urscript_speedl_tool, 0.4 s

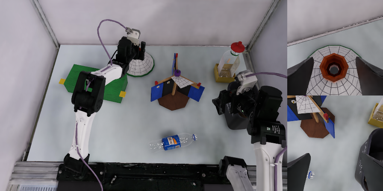R 308 714 417, -32 42 85, 94 0 35, 90. L -40 856 808, 34 24 91, 94 0 -35, 70. Camera 983, -1 86 51, 100 1 0

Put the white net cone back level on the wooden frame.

speedl(in_tool([0.000, 0.000, 0.000, 0.00, 0.00, 0.00]), a=5) # right
rq_move(0) # right
speedl(in_tool([-0.004, -0.001, -0.003, 0.00, 0.00, 0.00]), a=5) # left
rq_move(59) # left
